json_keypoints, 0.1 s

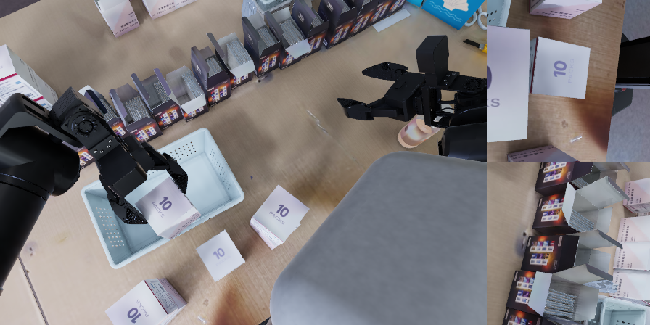R 371 -332 222, 77 24 -59, 28 -96 -2, 92. L 337 143 233, -54 -8 -84, -14 99 -1, 83. Camera 164 72 882, 25 -16 -95, -53 -85 0
{"right": {"points": [278.9, -360.5, 292.8, 355.5, -277.9, 222.9, 387.0, -385.8, 220.3]}, "left": {"points": [402.2, 153.0, 333.0, 330.0, 194.3, 232.3, 344.3, 92.4, 232.9]}}

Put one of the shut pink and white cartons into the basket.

{"left": {"points": [412.5, 151.4, 331.3, 343.5, 192.6, 230.9, 351.2, 100.5, 230.4]}}
